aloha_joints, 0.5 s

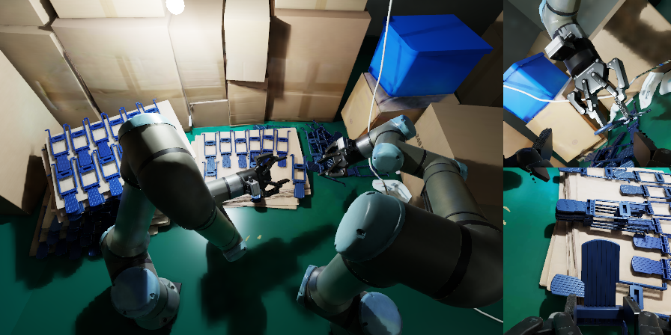R joints 68 -89 115 -104 -56 54, 482 -206 176, 4 59 -80, 98 14 15, 47. L joints 37 -62 139 -252 -97 -129, 418 -67 238, 49 -87 -9, -59 -26 -77, 76. Camera -108 13 992, 57 4 -82, 9 -100 2
[0.652, -1.080, 2.421, -4.407, -1.697, -2.246, 0.87, 1.191, -1.546, 2.016, -1.818, -0.980, 0.949, 0.53]

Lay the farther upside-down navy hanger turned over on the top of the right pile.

[0.653, -1.080, 2.421, -4.408, -1.697, -2.245, 0.87, 1.094, -1.447, 1.900, -1.243, -0.760, 0.193, 0.32]
